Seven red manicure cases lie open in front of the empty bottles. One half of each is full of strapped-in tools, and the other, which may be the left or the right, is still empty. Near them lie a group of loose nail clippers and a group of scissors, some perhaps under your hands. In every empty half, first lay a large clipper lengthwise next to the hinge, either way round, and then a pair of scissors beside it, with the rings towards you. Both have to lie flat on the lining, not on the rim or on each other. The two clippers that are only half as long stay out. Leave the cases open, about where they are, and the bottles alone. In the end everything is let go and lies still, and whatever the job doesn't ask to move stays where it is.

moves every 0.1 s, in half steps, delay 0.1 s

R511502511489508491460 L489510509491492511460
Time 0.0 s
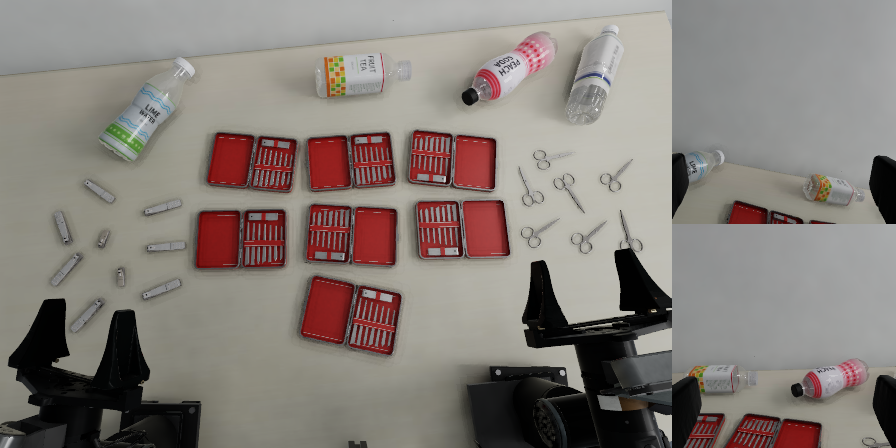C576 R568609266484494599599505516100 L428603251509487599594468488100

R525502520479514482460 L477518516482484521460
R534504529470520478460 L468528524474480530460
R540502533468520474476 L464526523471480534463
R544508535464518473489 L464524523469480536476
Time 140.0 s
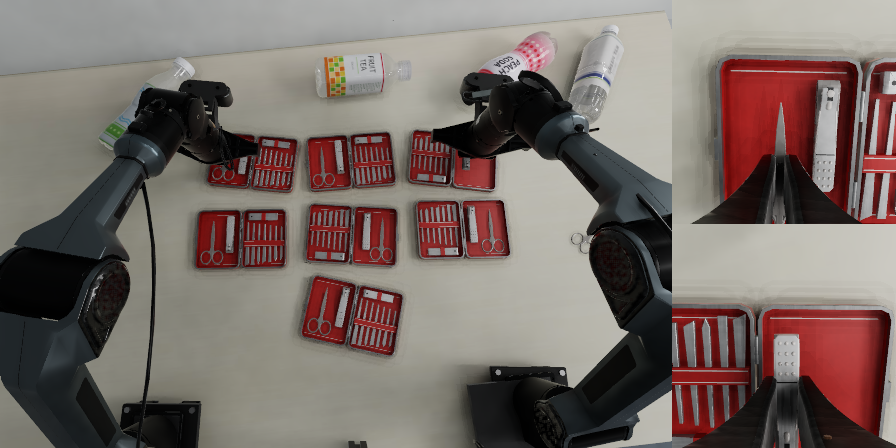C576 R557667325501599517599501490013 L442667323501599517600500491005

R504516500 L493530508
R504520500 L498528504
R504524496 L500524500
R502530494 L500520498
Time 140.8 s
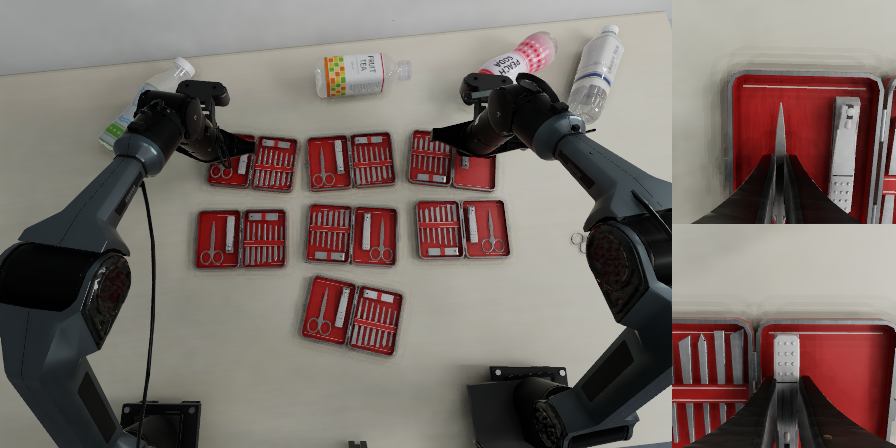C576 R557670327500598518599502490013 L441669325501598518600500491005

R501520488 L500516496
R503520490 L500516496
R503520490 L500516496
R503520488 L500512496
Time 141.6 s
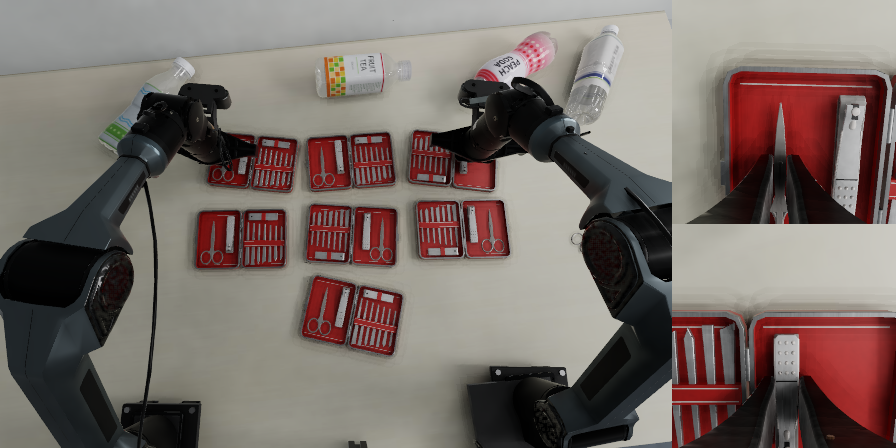C576 R557672325501599517599501489021 L441671324501599517600500491016

hold
hold
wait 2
R500482500 L500480500
R500466500 L500464500
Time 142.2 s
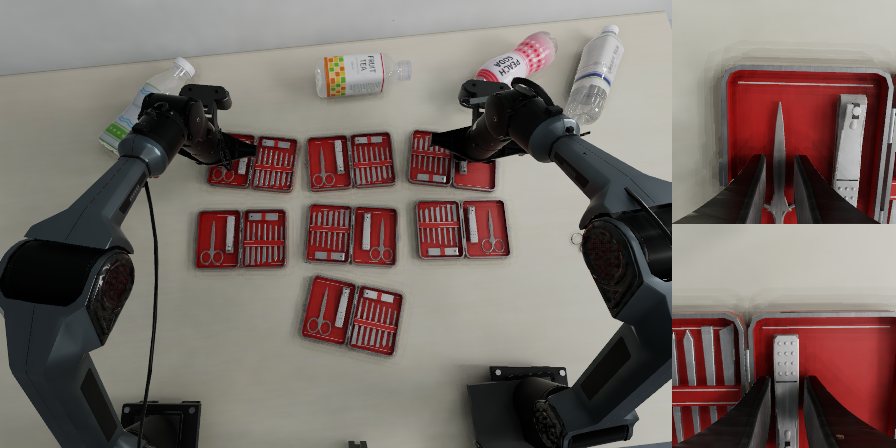C576 R557672325501599516599501488020 L441671324501599516600500491015

R515448487500508500500 L495442492500498500500
R532434476502518500500 L489422483498494500500
R551442464502526498523 L482414471498490500527
R562458452500530498523 L475418460498488500527
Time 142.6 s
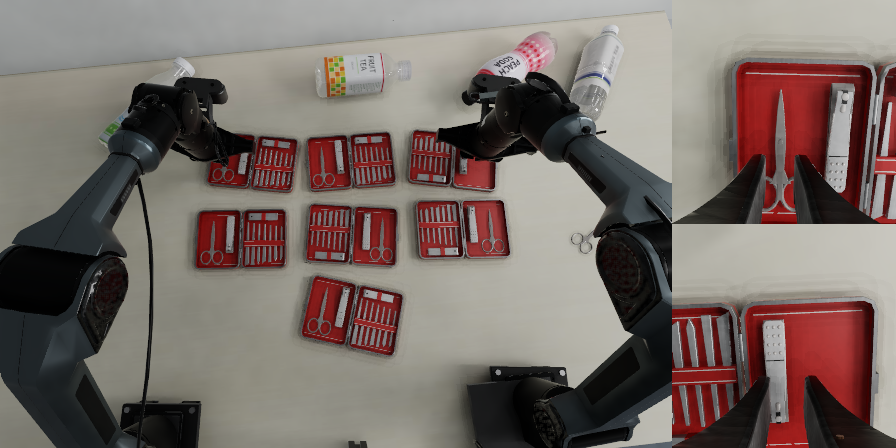C576 R560664323501599517598502480030 L440662322501599515600500492027

R568474445498528498513 L466430447498488500514
R572480443498526498500 L460444437496488500500
R572484445500526498500 L457456431494486500500
R572484449502526496500 L457462427494486500500
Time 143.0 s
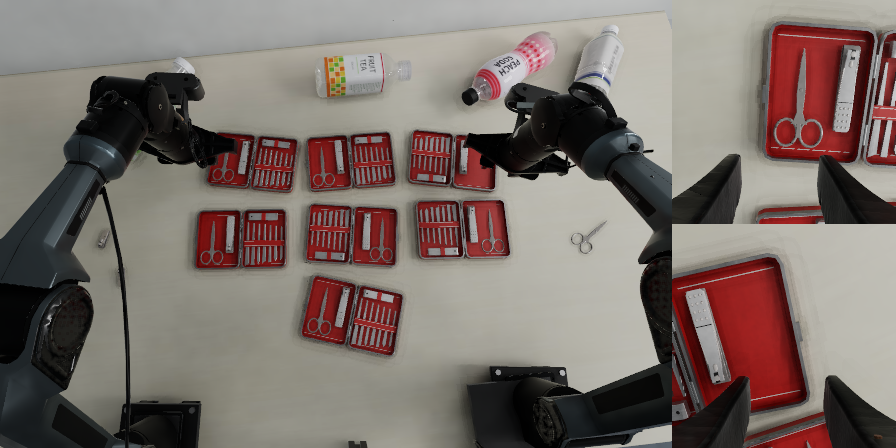C576 R571661313504599514593501464043 L435652314500599514600500497042

R570488453504524496500 L457470425494486500500
R570490453504524496500 L457474423496488500500
R572494453504524496500 L455480423496488500500
R572496451504524496500 L455484423496488500500
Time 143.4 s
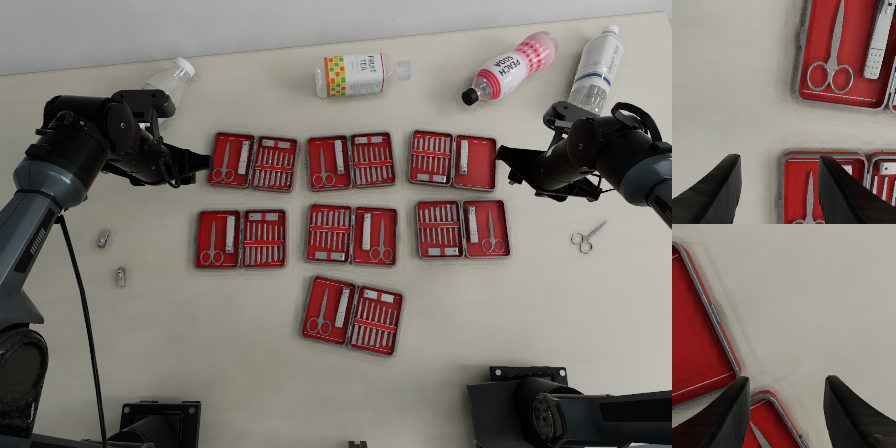C576 R582660304507599514587501451043 L428647302499599510600500504042

R572498451504524496500 L455488425496488500500
R570500451504524496500 L455492425498488500500
R570502451504524496500 L455496427498488500500
R570504451504524496500 L455498429500490500500
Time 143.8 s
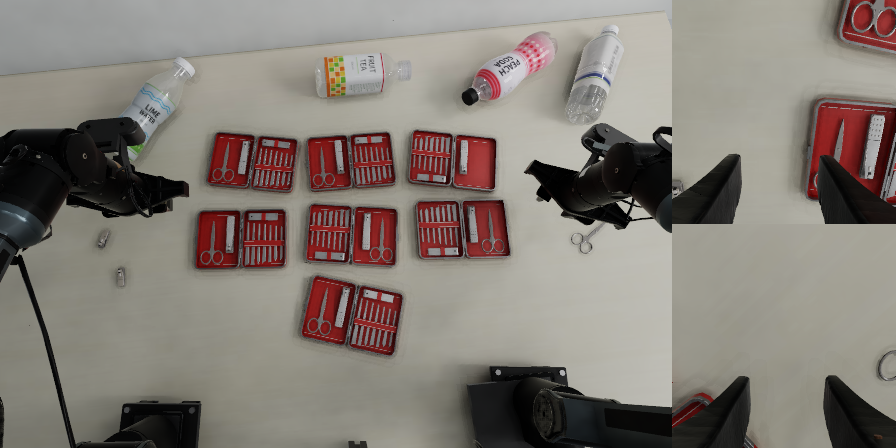C576 R594661296510599513579500438043 L420646289499600507599500511042

R565508455504522496500 L459502435500492500500
R557508460504518496500 L466506443500492500500
R546506467504514496500 L471508454500494500500
R531502482504508496500 L482504473
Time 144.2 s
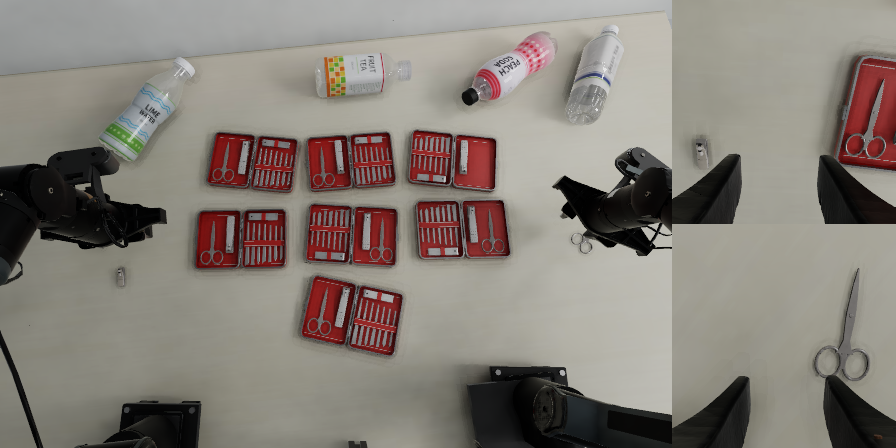C576 R603663288512598513570501429043 L414646279499600505599500516042

R525502486504506496500 L485506479504496500500
R523504488502506498500 L487506481
R523506486502508498500 L487508479502496500500
R521504487502506498500 L489508481
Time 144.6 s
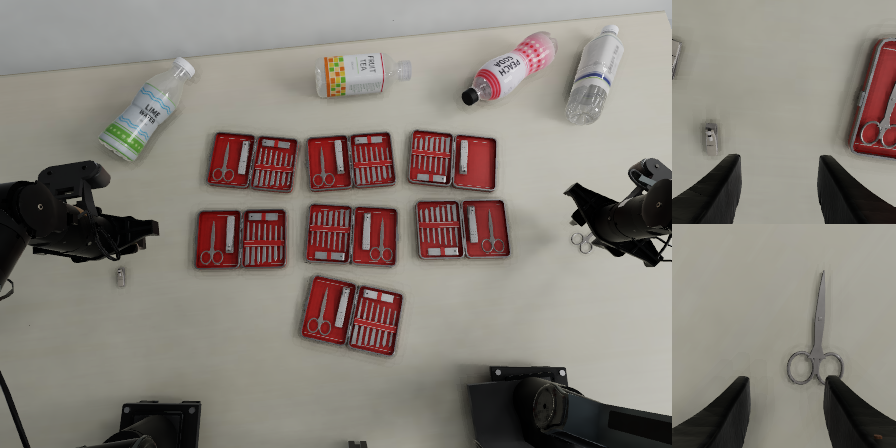C576 R606664286513598513566501425043 L412647275499600505598500518042

R517506489502504498500 L489508483
R517506489502504496500 L491506485502498500500
R517504489502504496500 L491506485
R517504489502504498500 L491506485502496500500
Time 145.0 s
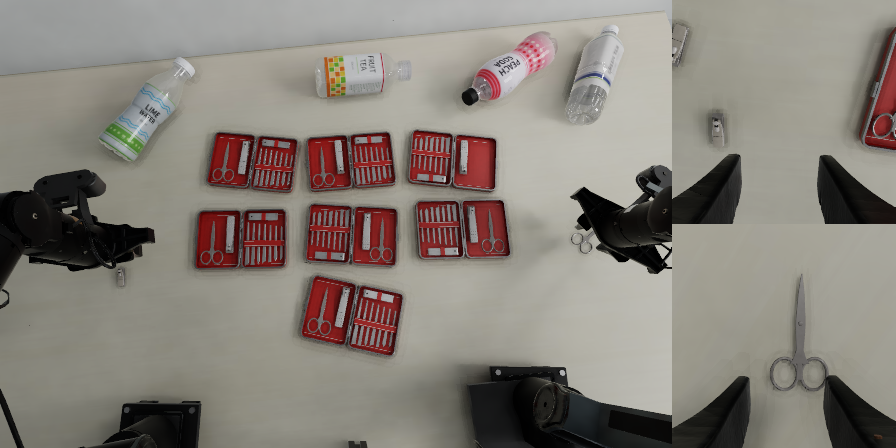C576 R609665284514598513564501423043 L410648273499600504598500519042

R513502493 L495504492
R508500499 L496502496
hold
hold
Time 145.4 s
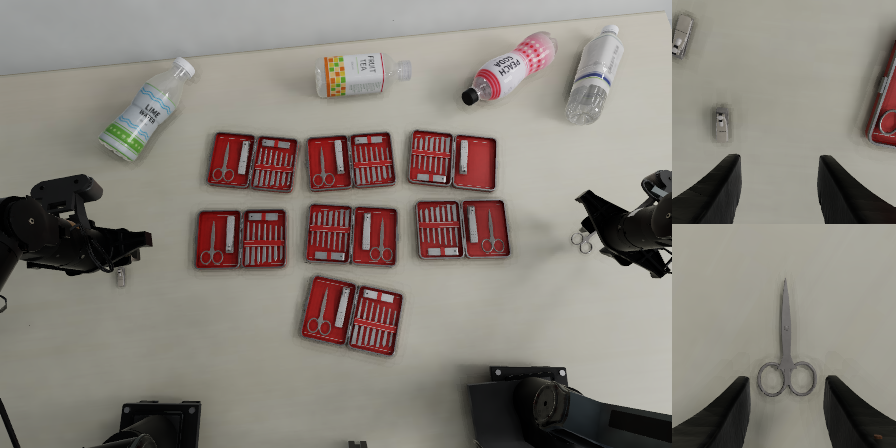C576 R610665283515598514562502422043 L410649272499600503598500520042

hold
R517520515500498498481
R534540529500498498481
R532536528500498498490
R526528522
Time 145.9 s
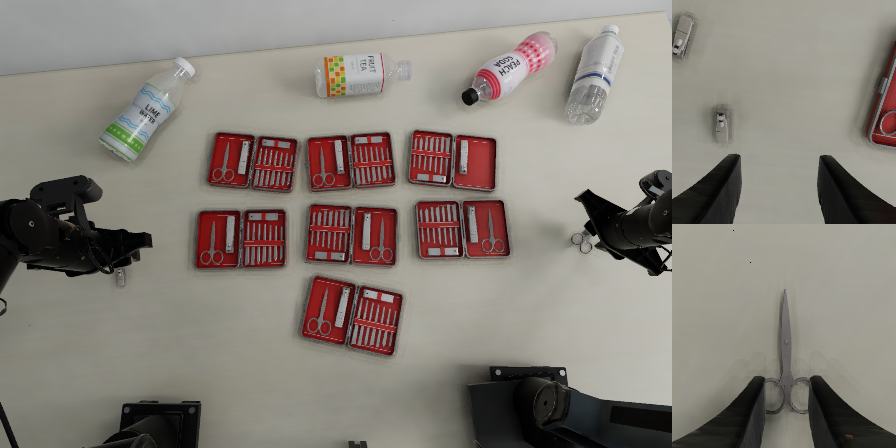C576 R613670286514598513562501421025 L410649272499600505598500520042

R517522515
R511518511
R507514511
R507508509
